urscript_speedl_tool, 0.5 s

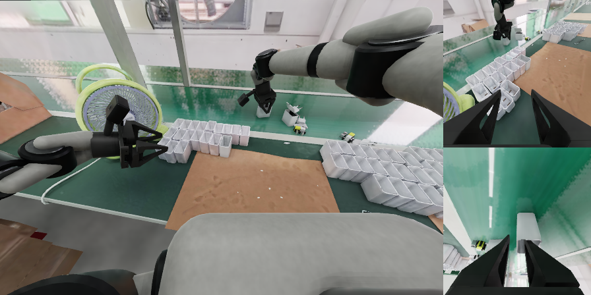R 200 333 566, 34 94 4, -15 1 99, 26. L -165 258 274, 78 40 48, 50 7 -86, 55. Base. Camera 375, 0 71 70, 100 0 0

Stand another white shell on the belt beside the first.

speedl(in_tool([0.038, -0.074, -0.065, -0.12, 0.01, -0.40]), a=5) # right
rq_move(181) # right
speedl(in_tool([0.000, 0.000, 0.000, 0.00, 0.00, 0.00]), a=5) # left
rq_move(95) # left
set_base([0.000, 0.000, 0.000])
